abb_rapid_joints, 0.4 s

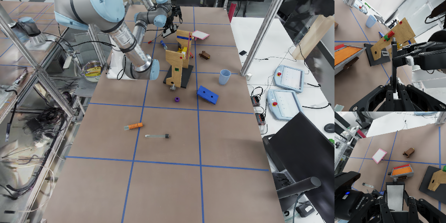R joints 20 -29 91 -82 94 67, 383 198 259, 24 41 -88, 24 -90 -36, 54. L joints -34 -94 -100 -186 -120 -71, 322 212 222, 2 -87 -49, -48 -43 76, 11. Camera 414 -1141 1008, -3 58 -82, 100 6 0
T_ROB_R: MoveAbsJ [20.0,-28.8,90.8,-82.0,94.2,66.6], vmax, fine, tool0;
T_ROB_R: g_MoveTo 54.1;
T_ROB_L: MoveAbsJ [-34.3,-93.7,-99.7,-186.5,-119.8,-70.9], vmax, fine, tool0;
T_ROB_L: g_MoveTo 10.9;

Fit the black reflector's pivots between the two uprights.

T_ROB_R: g_MoveTo 69.7;
T_ROB_L: g_MoveTo 0.4;
